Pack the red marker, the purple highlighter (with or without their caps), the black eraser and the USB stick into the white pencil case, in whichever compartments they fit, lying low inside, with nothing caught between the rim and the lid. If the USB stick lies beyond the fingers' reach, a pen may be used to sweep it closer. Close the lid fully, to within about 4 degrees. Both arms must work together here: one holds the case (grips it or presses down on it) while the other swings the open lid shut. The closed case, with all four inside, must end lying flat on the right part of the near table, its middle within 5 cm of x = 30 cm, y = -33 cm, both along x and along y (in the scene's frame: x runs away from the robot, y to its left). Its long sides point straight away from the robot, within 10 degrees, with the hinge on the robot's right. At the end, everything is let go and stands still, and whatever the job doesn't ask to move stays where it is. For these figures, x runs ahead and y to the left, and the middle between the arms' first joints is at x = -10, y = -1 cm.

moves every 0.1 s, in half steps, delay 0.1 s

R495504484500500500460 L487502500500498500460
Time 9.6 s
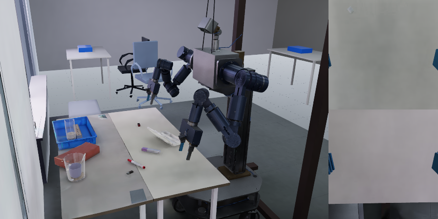C520 R471686805474596491468500595092e508664851 L528688599477597492467500594091e588665599

R491508469500500500460 L472506502500496500460
R481516436500502500478e464486473 L444508501501492503462
R470522409e451482455 L418512499500488504479e465476489
R462524393503502499500 L400514499498486504493e453470492
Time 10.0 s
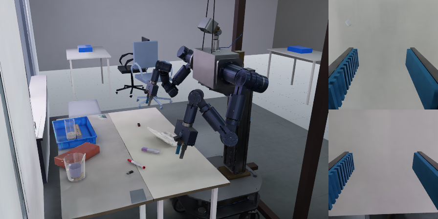C520 R467690792474596491470501595054e504663844 L516690599476597490461500592037e582663600

R459526381 L389516498498484504500
R464524381500502500500 L386518499498482504500
R461526382500504500500 L384516500497484505500
R467524405e473478433 L386516499498484504500
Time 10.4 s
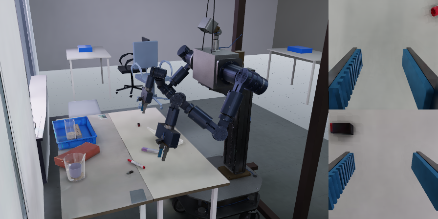C520 R458696767475596492474501596053e496661827 L492693597475596484450501586036e569655602

R475516420500502500500e478478446 L383514501500484504500
R489508459 L387512501499484506500
R498500490 L389514502497484505500
L407512502498486504500
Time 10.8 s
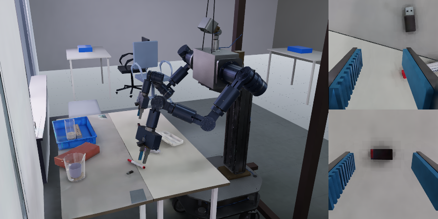C520 R455697756475596492474502597053e493658818 L468697596475594478439502579036e555644609

L429508502501490503500
L463504502
L490498506
L500504504
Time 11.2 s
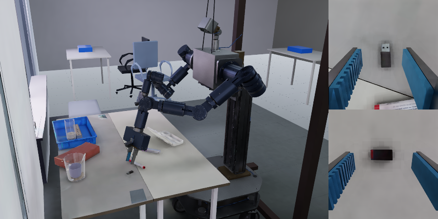C520 R455697756475596492474501597053e493658818 L458697596474593476436501577036e547635614

L500504504
L502504505
L503504504
L501504503
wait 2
R500510500 L501508503
R498518499 L502518505500498500500
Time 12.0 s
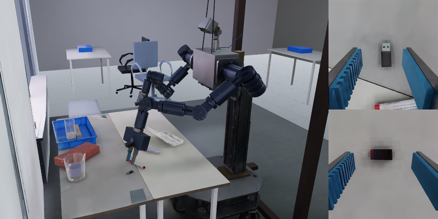C520 R455698756474596492474501597053e494658818 L458698596474594477435501576036e547635614

R497530496 L502534510500496500500
R497544496 L501546512500494500500
R499546497 L503548508
R498542499 L502544505
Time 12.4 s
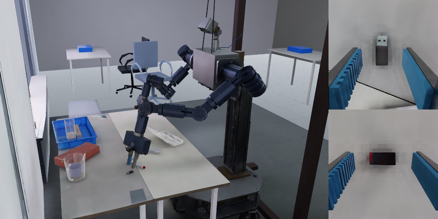C520 R455706755474596492474501597053e495660820 L458707598475594476433500574036e547637616

R500530500 L501532503
R500518500 L499520502
R500508500 L500508500
hold
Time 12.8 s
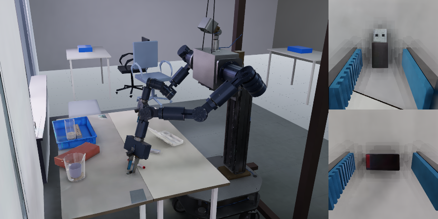C520 R455710755474596492474501597053e497661821 L459712599475594476433500574036e548638617

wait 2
L500502500
L500504500
hold
L498502499
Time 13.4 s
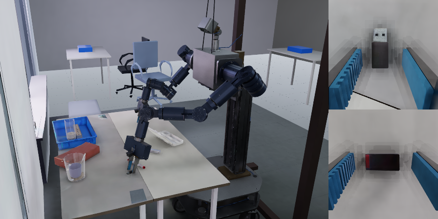C520 R455710755474596492474501597053e497661821 L459712599475594476433500574036e548638617

L500504500
hold
L497502501
L500500500
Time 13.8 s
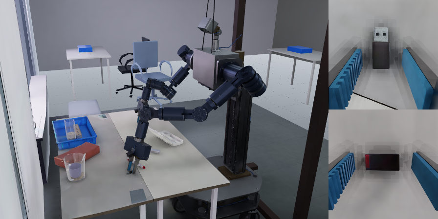C520 R455710755474596492474501597053e497661821 L458713599475594476433501574035e548638617

L500500500
hold
hold
hold
R500500500498500499467 L500500500500500500473
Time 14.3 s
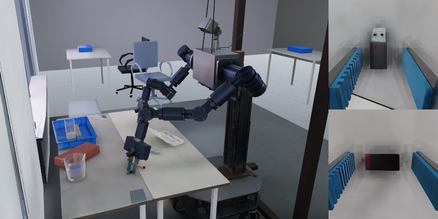C520 R455710755474596492474501597053e497661821 L458713599475594476433500574035e547638617

R500500500498500499467 L500500500500500500473
R500500500500500500485 L500500500500500500490
R500500500500500500490 L500500500500500500495
R500500500500500500490 L500500500500500500495
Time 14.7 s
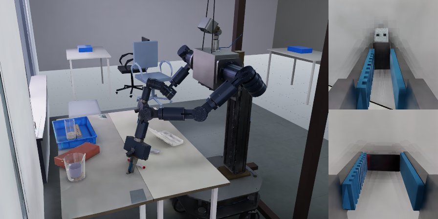C520 R454711755474596492474501597031e497661821 L458713599474594477433500574014e547638617

R500500500500500500490 L500500500500500500495
R500492500 L500492500
R500484500 L500482500
R504470496 L503464504500502500490
